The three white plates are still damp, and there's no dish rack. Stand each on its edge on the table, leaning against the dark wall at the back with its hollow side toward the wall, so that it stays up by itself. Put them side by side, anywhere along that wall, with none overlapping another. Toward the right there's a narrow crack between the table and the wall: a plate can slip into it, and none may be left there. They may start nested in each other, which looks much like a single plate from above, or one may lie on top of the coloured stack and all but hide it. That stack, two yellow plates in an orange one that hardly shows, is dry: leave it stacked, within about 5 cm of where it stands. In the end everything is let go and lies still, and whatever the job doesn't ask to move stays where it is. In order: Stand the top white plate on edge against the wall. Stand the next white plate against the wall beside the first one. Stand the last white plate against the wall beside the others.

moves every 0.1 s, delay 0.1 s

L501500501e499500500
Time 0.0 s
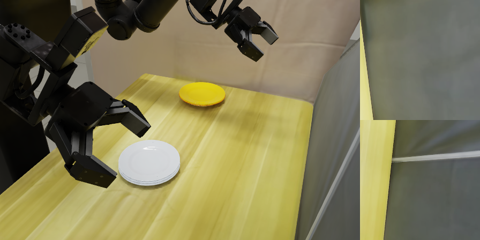C533 R486571338578558475472496404107e376565372 L556572438571558461450503413107e458569496

L502501503500499499500e497500501
L505501506501498497500e494500503
L506502509501497496500e491500504
L507503511502496495500e488500505
L508503515503496494500e486500506
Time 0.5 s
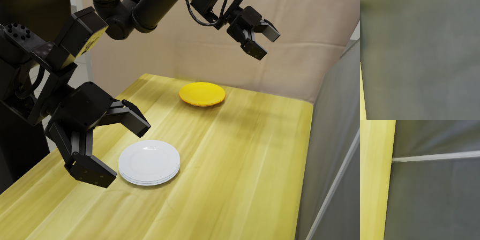C533 R486571338578558475472496404107e376565372 L559572443577554466455508411107e455569498

L507502516504496492500e483500507
L507501517505497490500e480499509
L504501516506498489500e479498510
L502499516508499489500e478498510
L498497513510501488500e477497510
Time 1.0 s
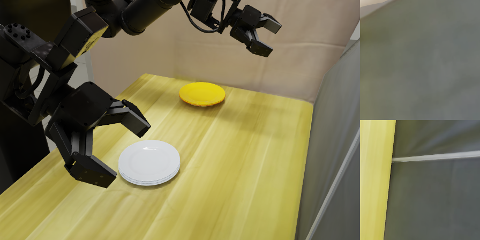C533 R486571338578558475472496404107e376565372 L564569452589538476464528411107e444568502

L495495509512503486500e475495511
L490496504513505486500e473494512
L484497498515508487500e473493512
L479498491517511487500e473491512
L474501483518513488500e473490512
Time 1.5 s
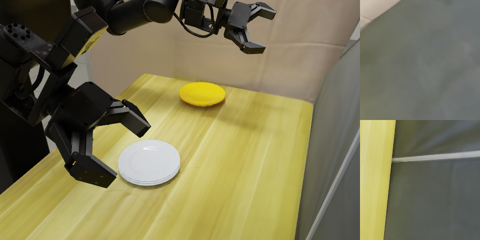C533 R486571338578558475472496404107e376565372 L559564453594520473466556425107e433566507

L468505477520515489500e474489512
L461510471521518490500e474487512
L455517466522520492500e474486511
L449524464522521494500e475485511
L444529464522522496500e476484511
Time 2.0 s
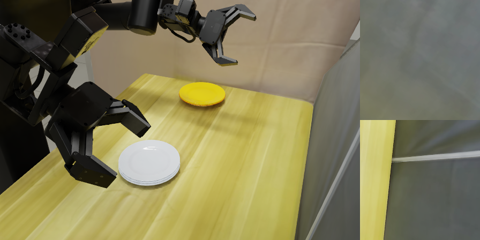C533 R486571338578558475472496404107e376565372 L536569436583518448462587470107e419559513

L439536466522523497500e477484510
L436540469522523498500e478483510
L433544475522522500500e480483509
L432543480520522501500e482483509
L433543486519522502500e483484508
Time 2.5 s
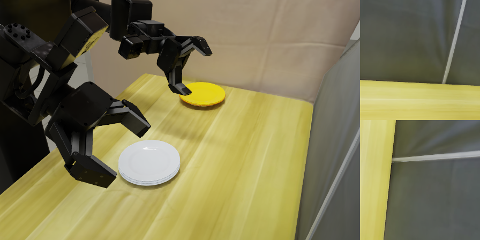C533 R486571338578558475472496404107e376565372 L507586423561537430463591516107e410552517

L436542492518520502500e485485507
L440538497516518502500e487486506
L445534500514516503500e489487505
L453528503512513503500e491489504
L462522504510510502500e493491504
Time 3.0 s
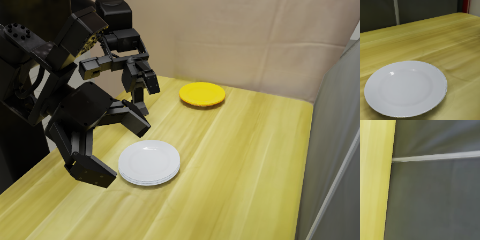C533 R486571338578558475472496404107e376565372 L477605421537560429472580553107e404545520

L472516504507508502500e495493503
L483510502504505502500e497496501
L493505502e499498500
L498502501
hold
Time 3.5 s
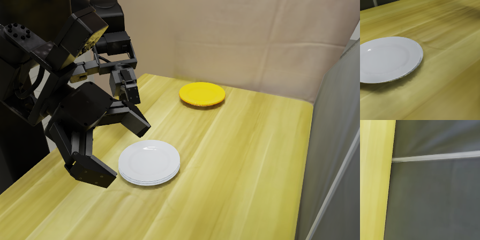C533 R486571338578558475472496404107e376565372 L471609422531564430474577559107e403544521

hold
hold
L502507500499500499460
L504514499497500499460
L505518498497500499460
L505519498497500498460e516508506
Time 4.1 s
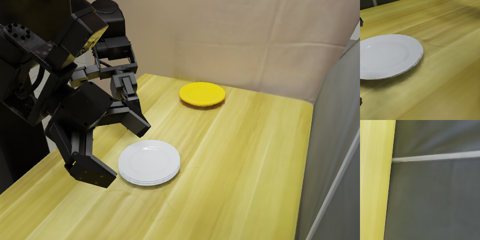C533 R486571338578558475472496404107e376565372 L472613422532562428475579556066e405545521

L503518499497500498460e516507507
L500517499497501499464
L501512499498500500480
L502508500499500499492
L501503499
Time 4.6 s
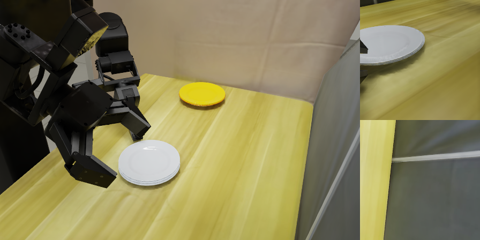C533 R486571338578558475472496404107e376565372 L473620422533558425477582553018e409548522

Le505501503
Le504500503
hold
hold
hold
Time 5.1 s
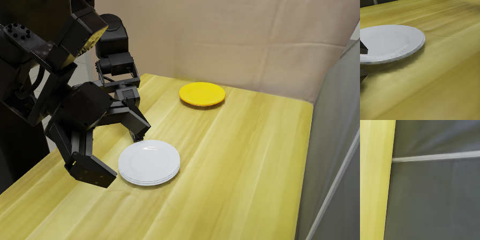C533 R486571338578558475472496404107e376565372 L473620422534557425477582553018e410548522

L501502496500500500491
L502505493500500501491
L503503492500500500494
L503500493
L502499495
L502498496e507502504
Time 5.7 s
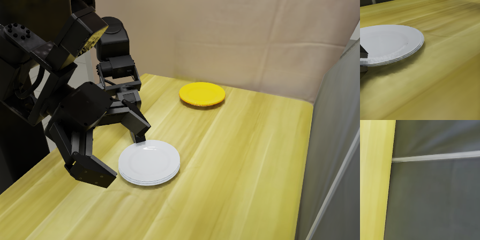C533 R486571338578558475472496404107e376565372 L474621419533557425477582553009e411550520

L501497497e508501505
L500497497
L501497498500500500491
L501498499500500500491
L501498499
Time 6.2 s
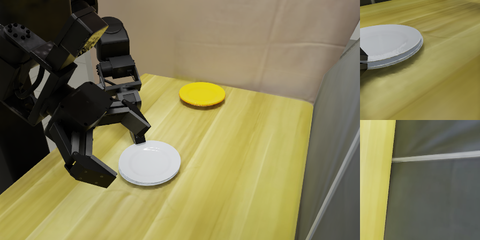C533 R486571338578558475472496404107e376565372 L474621418533558426477581553002e412551521

L501498499
L501498499
hold
L500496500
L500492500
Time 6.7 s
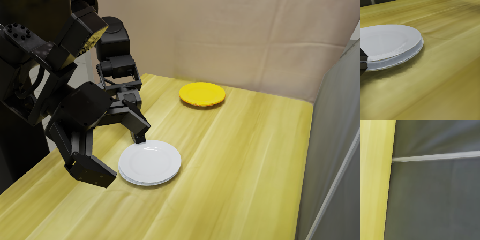C533 R486571338578558475472496404107e376565372 L474619417533558425477582553002e412550521

L500486499
L501483499
L503482497
L503484495
L502490497
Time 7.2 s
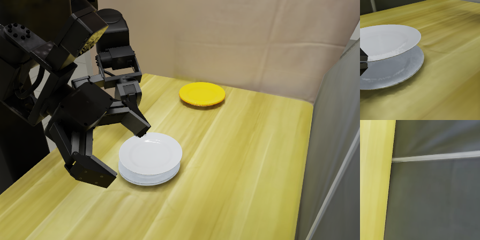C533 R486571338578558475472496404107e376565372 L475612416533558426477581553002e412549522

L500496499
hold
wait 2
L509501505500496500498
L519501510500492500498
L529501515500488500498
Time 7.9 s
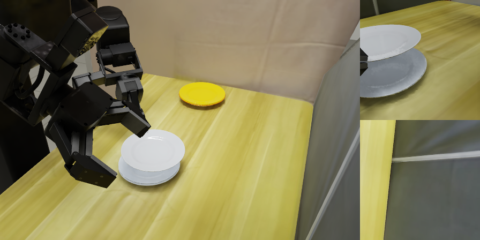C533 R486571338578558475472496404107e376565372 L479611417537557427474582551002e411549521

L533501517500487500498
L523501513500491500498e503502501
L524501512500491500498e506503501
L529501513500489500498
L534501514500487500498
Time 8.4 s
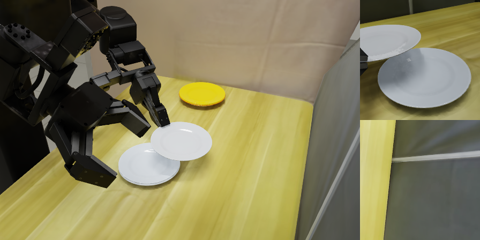C533 R486571338578558475472496404107e376565372 L494611424552557436464582544002e412551519

L536501515501487500498
L536501515501488500498e511510496
L536500514500488499498e515510499
L534503512500489499498
L534505510500489500498
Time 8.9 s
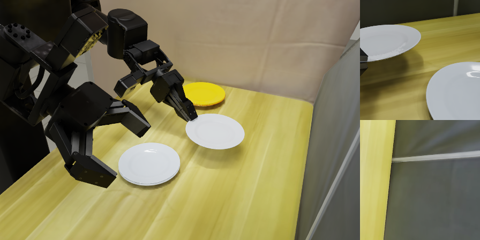C533 R486571338578558475472496404107e376565372 L510612431563557448456582537002e415556516

L534506510500490500498
L535506510500490499498e521513494
L536509510500490500498e525513495
L531508505500492500498
L531509504500492500498
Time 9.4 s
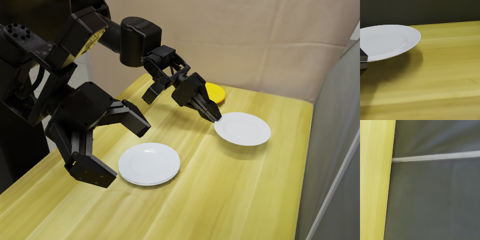C533 R486571338578558475472496404107e376565372 L527615436571558459450582529002e423562511

L533512504500492500498e526512489
L528510504500494499498e526509497
L524509500500496499498
L524511498500496500498
L524510497500497500498
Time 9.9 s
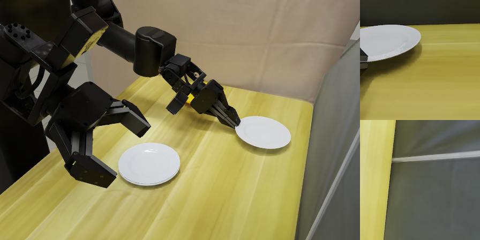C533 R486571338578558475472496404107e376565372 L541622436575558467447582523002e434566506

L519508497e523504497
L515505497500499500516e521502502
L512502496501500500516
L514501493501500500513
L518501493
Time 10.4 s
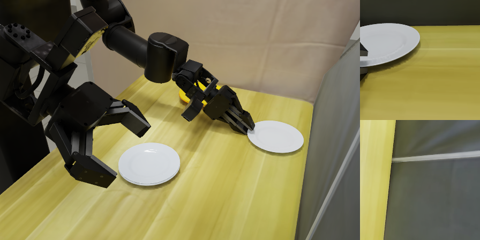C533 R486571338578558475472496404107e376565372 L548623435575558468447582523016e441568504

L517499494
L513499495e517500501
L508495496e515499505
L508490498
L506487497500500499482
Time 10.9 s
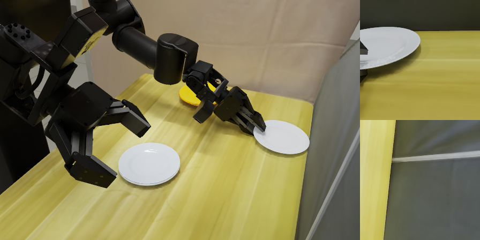C533 R486571338578558475472496404107e376565372 L553622432575558469447581523017e448569503

L506485498500500499482
L504487499500500499491
L503491501
L499491503501500502500
L497487504502500504500e505497509
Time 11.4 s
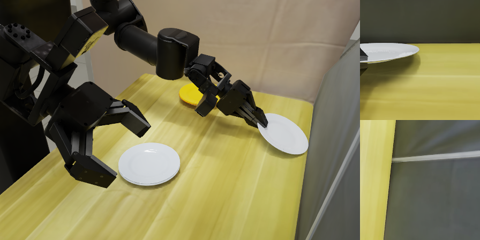C533 R486571338578558475472496404107e376565372 L554616432574560469445580524002e449568504

L499490503e505497507
L500496500
hold
hold
hold
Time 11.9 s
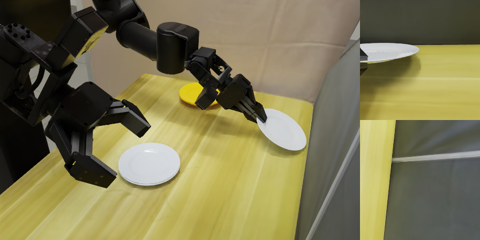C533 R486571338578558475472496404107e376565372 L553614432573561469444579524002e451568505

L500494500502499504499
L500489500504500509499
L504482497504500512499
L506481498506500514499
L509479496506500514499
L509480496506500514499
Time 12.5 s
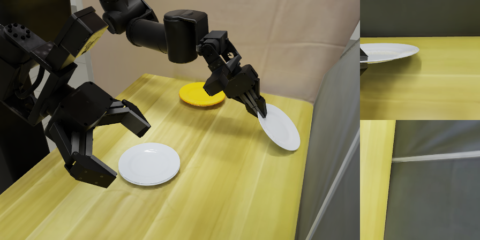C533 R486571338578558475472496404107e376565372 L553608432556580477427560531002e460567502

L510482496506500515499
L511484496506500515499
L513484495506500515499
L512486493507500515499
L514487493507500515499
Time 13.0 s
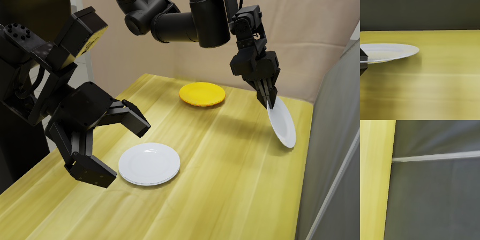C533 R486571338578558475472496404107e376565372 L557601431530595488413532537002e478563493

L514488493506500515499
L516490493506500515499
L517493493507500515499e541472478
L514496494505500512499e534474485
L511499498505500507499
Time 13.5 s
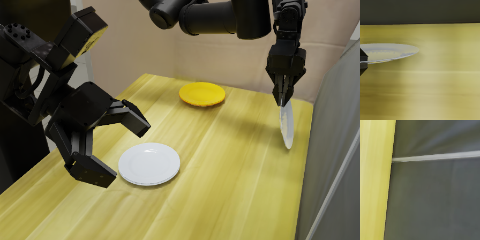C533 R486571338578558475472496404107e376565372 L564598427502600499408503539002e495554482

L505502500503500504499
L501503499
L499503500500500500514e504496506
L499503500500500500508e504496506
L500502502501500500505
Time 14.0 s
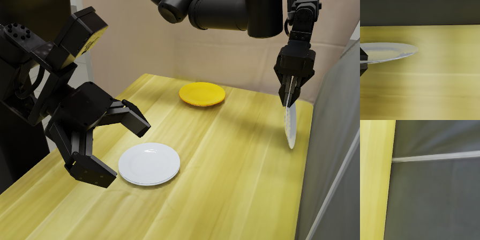C533 R486571338578558475472496404107e376565372 L564599427500600500408500539010e499551481

hold
hold
hold
L503499500499500498500
L507497500499500496500
